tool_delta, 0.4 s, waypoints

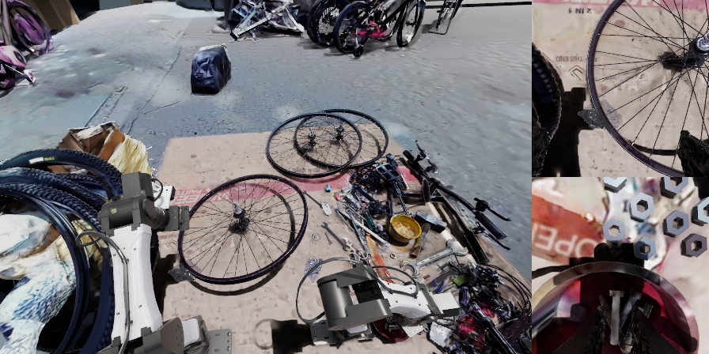R 416 856 168, 19 98 8, 40 0 -92, 21. L -302 569 366, -5 87 48, 99 -1 11, 94. Camera 894, -2 72 69, 100 2 0

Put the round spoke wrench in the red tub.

R560488462495524457531 L500500500
